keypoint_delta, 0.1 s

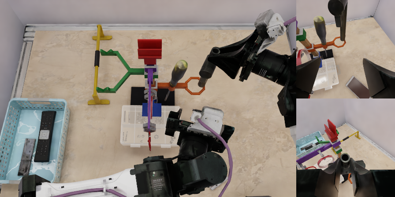R 154 557 356, -84 8 54, 54 9 83, 19. L 114 642 229, 26 18 95, 96 0 -27, 88. Camera 983, -2 92 40, 100 2 0

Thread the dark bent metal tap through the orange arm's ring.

R485491492504498505482492475 L500500500504500499496500501
